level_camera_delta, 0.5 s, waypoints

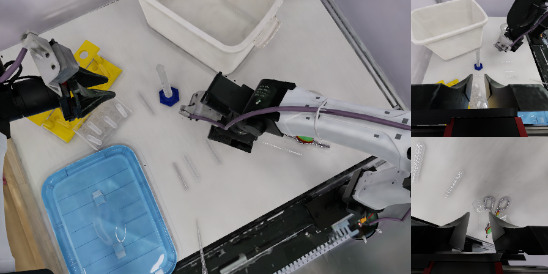R 94 705 163, -16 98 11, 30 -5 95, 50. L -191 544 215, 83 35 45, 48 -1 -88, 33. Camera 757, 1 98 21, 100 -1 0

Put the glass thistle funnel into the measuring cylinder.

R506529498490499487501 L500500500500500500501
